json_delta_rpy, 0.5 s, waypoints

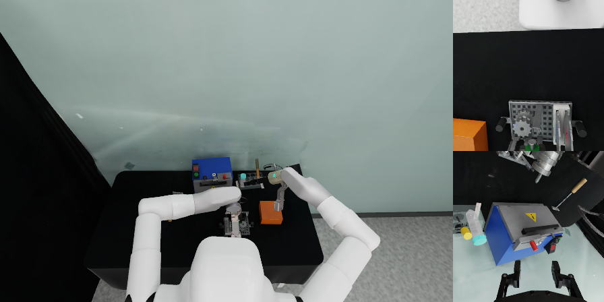R 550 -106 278, 28 65 -70, -55 71 44, 44. L 419 -58 130, 10 -17 -98, -6 98 -18, 19. Camera -103 12 1194, 69 0 -73, 3 -100 2

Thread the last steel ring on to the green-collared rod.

{"right": {"position": {"x": -0.6, "y": -1.1, "z": 0.1}, "rotation": {"roll": -0.2, "pitch": 0.0, "yaw": 0.0}}, "left": {"position": {"x": 1.7, "y": 0.8, "z": -12.8}, "rotation": {"roll": -0.1, "pitch": 3.2, "yaw": 0.2}, "grip": 0.00}}
